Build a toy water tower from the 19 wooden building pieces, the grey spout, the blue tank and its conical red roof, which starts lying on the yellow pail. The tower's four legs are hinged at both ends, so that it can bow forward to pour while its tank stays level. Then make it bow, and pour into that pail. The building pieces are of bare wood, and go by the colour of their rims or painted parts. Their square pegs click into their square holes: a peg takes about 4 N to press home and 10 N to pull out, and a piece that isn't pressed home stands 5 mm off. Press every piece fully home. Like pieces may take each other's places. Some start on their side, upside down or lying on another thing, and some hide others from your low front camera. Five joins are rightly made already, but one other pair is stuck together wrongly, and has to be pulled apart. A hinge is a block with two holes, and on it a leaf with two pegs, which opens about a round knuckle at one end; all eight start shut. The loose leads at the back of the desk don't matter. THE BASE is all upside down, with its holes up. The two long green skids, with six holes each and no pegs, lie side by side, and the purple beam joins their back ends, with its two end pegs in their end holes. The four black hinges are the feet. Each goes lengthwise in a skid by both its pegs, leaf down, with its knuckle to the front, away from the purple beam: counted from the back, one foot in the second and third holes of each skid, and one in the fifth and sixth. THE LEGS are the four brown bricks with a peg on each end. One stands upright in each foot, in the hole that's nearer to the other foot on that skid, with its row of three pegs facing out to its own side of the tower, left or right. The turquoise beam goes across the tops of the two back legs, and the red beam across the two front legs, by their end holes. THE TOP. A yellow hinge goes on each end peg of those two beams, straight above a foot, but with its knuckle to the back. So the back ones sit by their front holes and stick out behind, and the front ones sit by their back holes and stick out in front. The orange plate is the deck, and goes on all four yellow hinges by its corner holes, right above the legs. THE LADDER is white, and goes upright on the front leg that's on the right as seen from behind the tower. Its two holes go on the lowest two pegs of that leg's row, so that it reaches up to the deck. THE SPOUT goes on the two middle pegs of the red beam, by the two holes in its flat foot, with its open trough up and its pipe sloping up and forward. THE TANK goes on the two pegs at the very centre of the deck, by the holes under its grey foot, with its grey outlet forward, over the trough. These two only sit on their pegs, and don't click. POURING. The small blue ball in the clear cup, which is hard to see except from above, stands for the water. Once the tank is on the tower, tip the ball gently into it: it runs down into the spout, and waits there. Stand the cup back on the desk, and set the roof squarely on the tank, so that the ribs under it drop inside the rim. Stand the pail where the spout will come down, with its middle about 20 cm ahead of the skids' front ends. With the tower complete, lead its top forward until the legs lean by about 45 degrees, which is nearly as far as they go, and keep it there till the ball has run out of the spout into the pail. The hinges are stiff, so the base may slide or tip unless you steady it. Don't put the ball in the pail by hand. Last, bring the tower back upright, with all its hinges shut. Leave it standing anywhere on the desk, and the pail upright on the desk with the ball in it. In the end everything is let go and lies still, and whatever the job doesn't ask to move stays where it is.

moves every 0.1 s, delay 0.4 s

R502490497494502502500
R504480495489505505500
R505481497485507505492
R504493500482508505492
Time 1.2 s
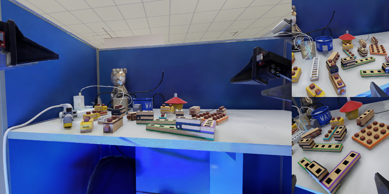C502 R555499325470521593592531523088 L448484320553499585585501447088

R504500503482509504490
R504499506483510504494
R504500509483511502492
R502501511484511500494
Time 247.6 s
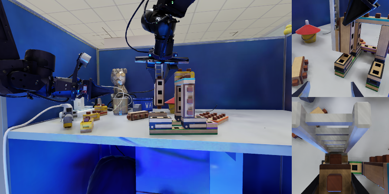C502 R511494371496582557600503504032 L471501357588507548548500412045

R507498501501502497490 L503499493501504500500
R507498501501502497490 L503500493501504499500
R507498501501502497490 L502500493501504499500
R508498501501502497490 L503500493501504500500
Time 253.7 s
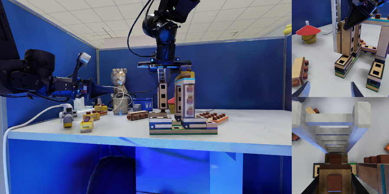C502 R514497371500581559600500500031 L471501357588507548548500412045

L502499493501504500500
L502499493501504500500
R498501500500500501490 L503499493501504499500
R495503499499499501490 L503499493501504499500
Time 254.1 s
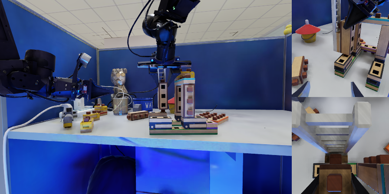C502 R514497371500581559600500500031 L471501357588508548548499412045

R495504499 L502499493501504500500
R496505499 L502501493500504500500
R498505498 L502501493499504500500
R498505497 L503500493500504500500
R500505497 L503500493500504500500
R501504498 L502499493501504500500
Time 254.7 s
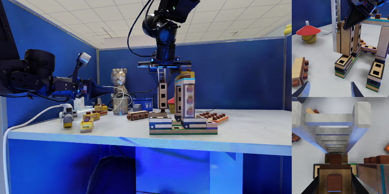C502 R514497372500581559600500500031 L471501357588507548548500412045

R500504499 L502499493501504500500
R498504500 L502499493501504499500
R496504499 L503499493500504499500
R495504497 L503499493501504500500
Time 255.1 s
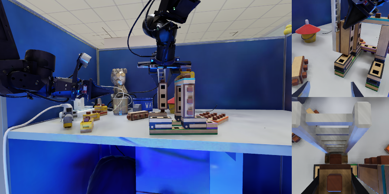C502 R514497372500580560600500500031 L471501357588508548548499412045

R498505497498496499490 L502501493500504500500
R500506497498493499490 L502501493500504500500
R499505497498500500490 L502500493500504500500
R497505497497508501490 L503500493500504500500
R499505498497505500490 L503500493500504500500
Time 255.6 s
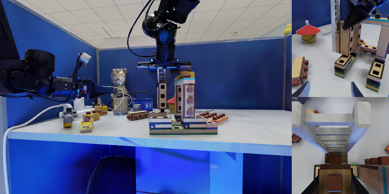C502 R513497372500580559600501500031 L471501357588507548548500412045

R500505497498498499490 L502499493501504500500
R501505497499496499490 L502499493501504499500
R501505498499496500490 L503499493501504499500
R500505498498497500490 L503499493501504500500
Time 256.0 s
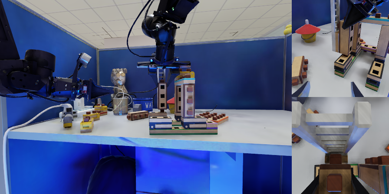C502 R513497372501581559600501496031 L471501357588508548548499412045

R498505497498498500490 L502501493500504500500
R498505497 L502501493500504500500
R498505497 L502500493500504500500
R499505497 L503500493500504500500
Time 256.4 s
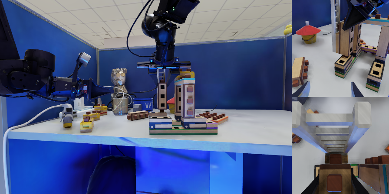C502 R513497372500580560600501499031 L471501357588507548548500412045

R499505498 L503500493500504500500
R499505498 L502499493501504500500
R499505498 L502499493501504499500
R499504498 L503499493501504499500
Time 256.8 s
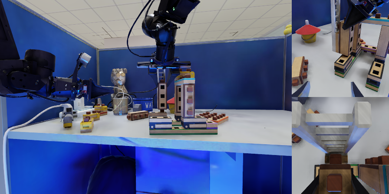C502 R513497372500580560600501499031 L471501357588508548548499412045

R499505498 L503499493501504500500
R499505498 L502501493500504500500
R499504498 L503501493500504500500
R499505497 L502500493500504500500
R499505497 L502500493500504500500
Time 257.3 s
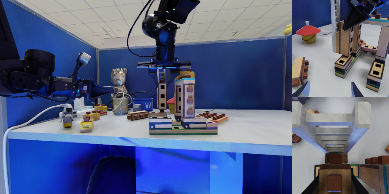C502 R513497372500580560600501499031 L471501357588507548548500412045

R499505498 L502500493500504500500
R499505498 L503499493501504500500
R499505498 L503499493501504500500
R499505498 L502499493501504499500
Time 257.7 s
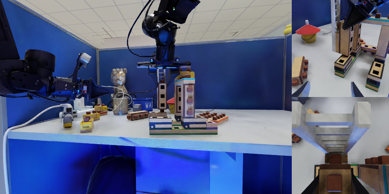C502 R513497372500580560600501499031 L471501357588508548548499412045

R499505498 L502499493501504499500
R499504498 L503499493501504500500
R499504498 L503501493500504500500
R499504498 L502501493500504500500
R499504498 L502500493500504500500
R499504498 L503500493500504500500
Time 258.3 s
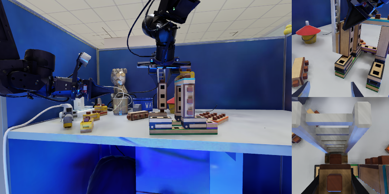C502 R513497372500580560600501499031 L471500357588507548548500412045

R500503498 L503500493500504500500
R500503498 L502500493501504500500
R500503498 L502500493501504500500
R499503497498499500490 L502499493501504499500
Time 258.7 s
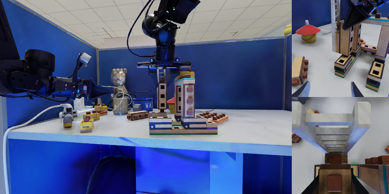C502 R513497372500580560600501499031 L471501357588508548548499412045

R499502496498498499490 L503499493501504499500
R499504495497498499490 L503499493500504500500
R499505493497499499490 L502501493500504500500
R502505494497499499490 L502501493500504500500
R504505496497499499490 L503500493501504500500
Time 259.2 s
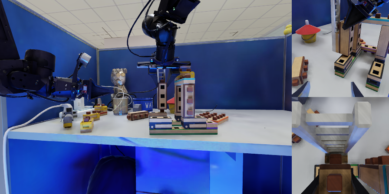C502 R513497372500580560600501500031 L471500357588507548548500412045

R503505498497499499490 L503500493501504500500
R501505498497499499490 L502500493500504499500
R498505497497499500490 L502500493500504499500
R496504496 L503500493501504500500
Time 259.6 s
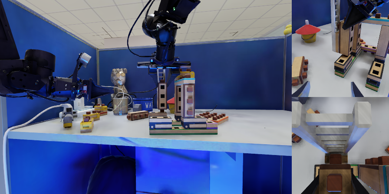C502 R513497372499580560600500500031 L471501357588508548548500412045

R498504494 L503500493500504500500
R500505493 L502500493500504500500
R501505495498497499490 L502500493500504500500
R502506497497494499490 L503500493501504500500
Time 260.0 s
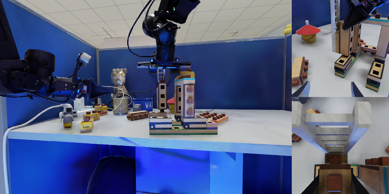C502 R513497372499580559600500501031 L471501357588507548548500412045

R501505497497501499490 L503499493501504500500
R499505495497508500490 L502499493501504500500
R502506496498505499490 L502500493501504500500
R502506496498499499490 L503500493501504499500
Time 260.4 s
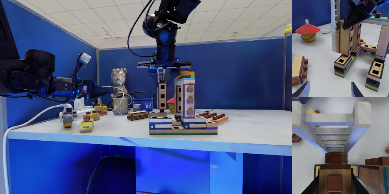C502 R513497372499580560600500502031 L471501357588508548548499412045

R502506498498497499490 L503499493501504499500
R500505498498498500490 L502499493500504500500
R499505497 L502500493500504500500
R499505497 L502500493500504500500
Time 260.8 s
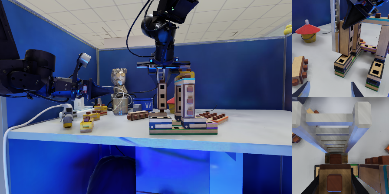C502 R513497372500580560600500499031 L471501357588508548548500412045

R499505497 L503500493500504500500
R499505497 L503500493500504500500
R499505497 L502500493501504500500
R499505497 L502499493501504499500
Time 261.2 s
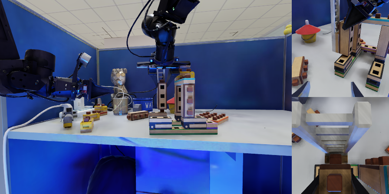C502 R513497372500580560600500500031 L471501357588508548548500412045

R499505497 L503499494501504499500
R499505497 L503499493501504500500
R499505497 L502500493500504500500
R499505497 L502500493500504500500
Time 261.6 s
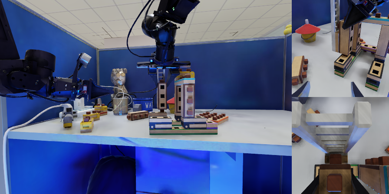C502 R513497372500580560600500500031 L471501357588508548548500412045

R499505497 L503499493500504500500
R499505497 L503499493501504500500
R499505497 L502500493501504499500
R499505497 L502500494501504499500
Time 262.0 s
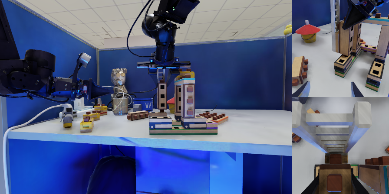C502 R513497372500580560600500500031 L471501357588508548548499412045

R499505497 L502500493501504500500
R499505497 L503500493500504500500
R499505497 L503500493500504500500
R499505497 L502499493500504500500
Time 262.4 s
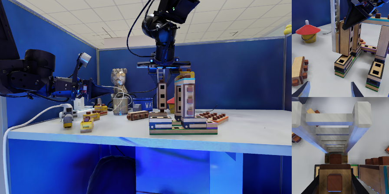C502 R513497372500580560600500500031 L471501357588507548548500412045

R499505497 L502499493500504500500
R499505497 L502499493501504500500
R499505497 L503500493501504499500
R499505497 L503499493501504499500
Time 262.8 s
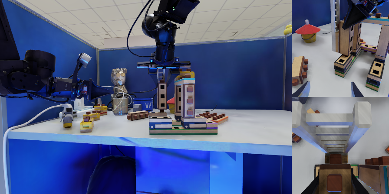C502 R513497372500580560600500500031 L471501357588508548548499412045

R499505497 L502499493501504500500
R499505497 L502500493500504500500
R499505497 L502500493500504500500
R499505497 L503500493500504500500
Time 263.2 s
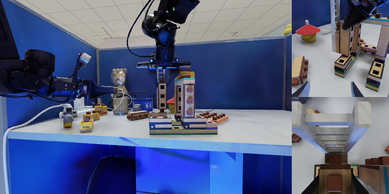C502 R513497372500580560600500500031 L471501357588507548548500412045

R499505497 L503500493500504500500
R499503498 L502499493501504500500
R500501499499500500490 L502499493501504500500
R500500498 L503499493501504499500
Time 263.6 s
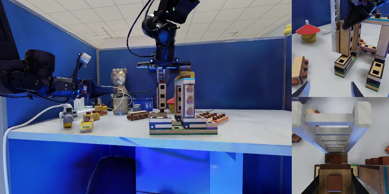C502 R513497372500580560600500500031 L471501357588508548548499412045

R500498498 L503499493501504499500
R501499498 L502499493501504500500
R502499499 L502500493500504500500
R502499499 L502501493500504500500
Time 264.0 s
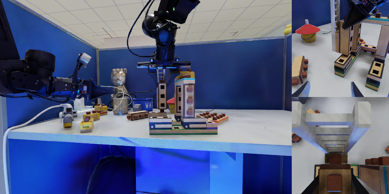C502 R513497372500580560600500500031 L471501357588508548548499412045

R501499499 L503500493500504500500
R501499499 L503500493500504500500
R502499499 L502500493500504500500
R502499499 L502499493501504499500
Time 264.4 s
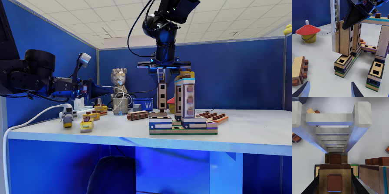C502 R513497372499581559600501500031 L471501357588508548548500412045

R502499499 L503499493501504499500
R502499499 L503499493501504500500
R502499500 L502500493500504500500
L502501493500504500500
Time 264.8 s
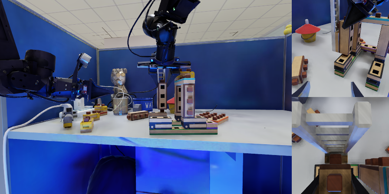C502 R513497372499581559600501500031 L471501357588508548548499412045

L503500493500504500500
L503499493500504500500
L502499493500504500500
L502499493501504500500
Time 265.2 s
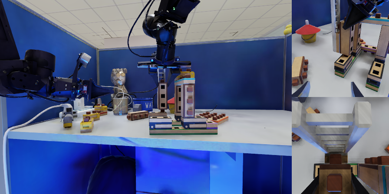C502 R514497372500581558600500500031 L471501357588508548548500412045

L503500493501504499500
L503499493501504499500
L502499493501504500500
L502500493500504500500
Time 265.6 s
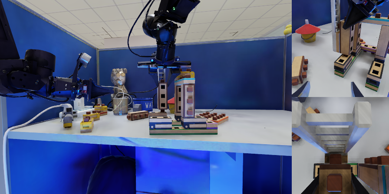C502 R514497372500581558600500500031 L471501357588508548548499412045

L502501493500504500500
L503500493500504500500
L503500493501504500500
L502500493501504500500
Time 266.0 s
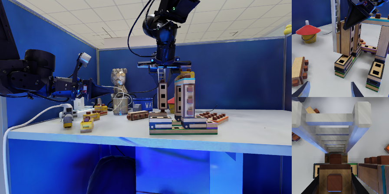C502 R514497372500581558600500500031 L471501357588508548548500412045

L502499493501504500500
L503499493501504500500
R497501499 L502499493501504499500
R495502498 L503499493501504499500
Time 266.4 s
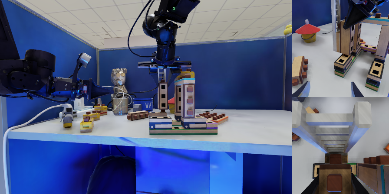C502 R514497372500581558600500500031 L471501357588508548548499412045

R495504498500499500490 L503499493501504500500
R495504498 L502501493500504500500
R496504498 L502501493499504500500
R498504496 L502500493500504500500
R499504498 L503500493500504500500
R500504499 L503499493501504500500
R498504500497499501490 L502499493501504499500
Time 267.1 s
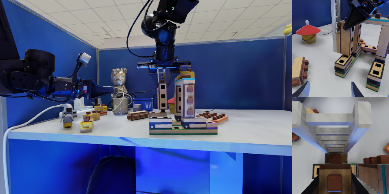C502 R513497372501580559600498500031 L471501357588508548548500412045

R495504500497499501490 L502499493501504499500
R493504498498499502490 L503499493501504500500
R493504496 L503501493500504500500
R496505497498496502490 L502501493499504500500
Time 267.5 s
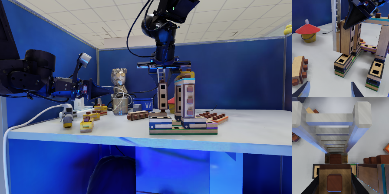C502 R514497372501580560600498500031 L471501357588508548548499412045

R498505498498493502490 L502500493500504500500
R497505498498499502490 L503500493500504500500
R495505497498507502490 L503500493501504500500
R496505497498504502490 L502499493501504500500
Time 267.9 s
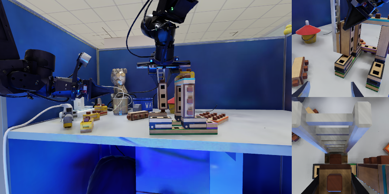C502 R513497372502581559600498500031 L471501357588508548548500412045

R498506498499498501490 L502499493501504499500
R498505498499496502490 L503499493501504499500
R497505498499497502490 L503499493501504500500
R497505498498498502490 L502501493500504500500
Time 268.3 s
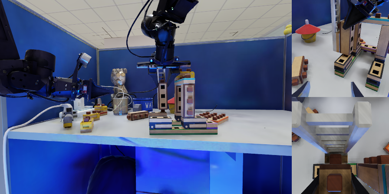C502 R513497372503581559600498498031 L471501357588508548548499412045

R497505498498498502490 L502501493499504500500
R497505497498498501490 L503500493500504500500
R497505498498498501490 L503500493500504500500
R497505497497498501490 L502499493501504499500
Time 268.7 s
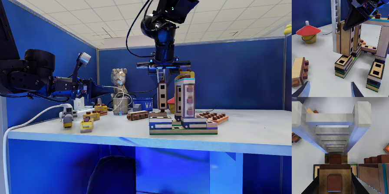C502 R513497372501580560600499499031 L471501357588507548548500412045

R496505497497498502490 L502499493501504499500
R496505497498498502490 L503499493501504500500
R496505497498498501490 L503501493500504500500
R497505497 L502501493500504500500
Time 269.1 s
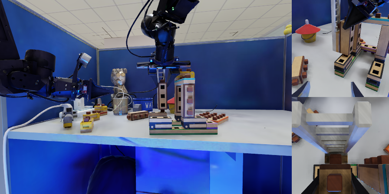C502 R513497372501580560600499500031 L471501357588508548548499412045

R497505497498499501490 L502500493500504500500
R497505497498499501490 L502500493500504500500
R497505498498499501490 L503500493500504500500
R497505498498498501490 L503499493501504500500
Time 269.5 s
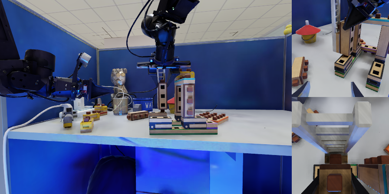C502 R513497372501580560600499500031 L471501357588507548548500412045

R497505497498498501490 L502499493501504500500
R497505497498499501490 L502499493501504499500
R497505497498499501490 L503499493501504499500
R497505498498499501490 L503499493501504500500
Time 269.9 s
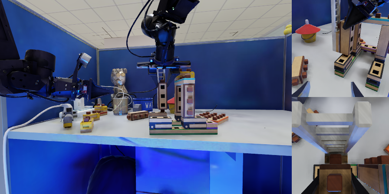C502 R513497372501580560600499500031 L471501357588508548548500412045

R498505498498499501490 L502501493500504500500
R498505498498499501490 L502501493499504500500
R497505498498498501490 L503500493500504500500
R497505497498498501490 L503500493500504500500
R497505497498499501490 L502499493501504500500
R497505497498499501490 L502499493501504500500
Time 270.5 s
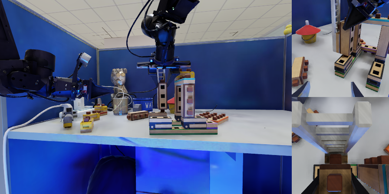C502 R513497372501580560600499500031 L471501357588508548548500412045

R497505498498499501490 L503499493501504499500
R497505498498498501490 L503499493501504499500
R498505498498498501490 L502499493501504500500
R497505497498499501490 L502501493500504500500
R496505497498499502490 L502501493500504500500
R497505497498499501490 L503500493500504500500
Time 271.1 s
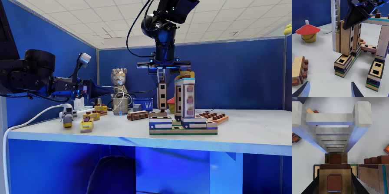C502 R513497372501580560600499500031 L471501357588507548548500412045

R497505498498498501490 L503500493500504500500
R497505498498498501490 L502500493500504500500
R497505497498499501490 L502499493500504500500
R497505497498499502490 L503499493501504499500
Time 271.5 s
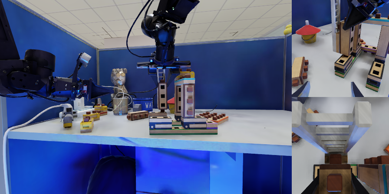C502 R513497372501580560600499500031 L471501357588508548548500412045

R497505498498499501490 L503500493501504499500
R497505497498498501490 L503499493501504500500
R497505497498498501490 L502500493500504500500
R497505497498499501490 L502501493500504500500
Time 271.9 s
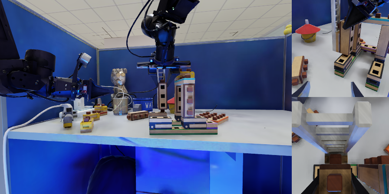C502 R513497372501580560600499500031 L471501357588508548548499412045

R497505497498499501490 L503500493500504500500
R497505498498499501490 L503500493500504500500
R498504498 L502500493500504500500
R498502497 L502499493501504499500
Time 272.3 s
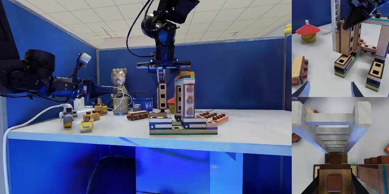C502 R513497372501580560600499500031 L471501357588508548548500412045

R497504496497499501490 L503499493501504499500
R496506495497499501490 L503499493501504500500
R498505495497499501490 L502500493500504500500
R501505495 L502501493500504500500
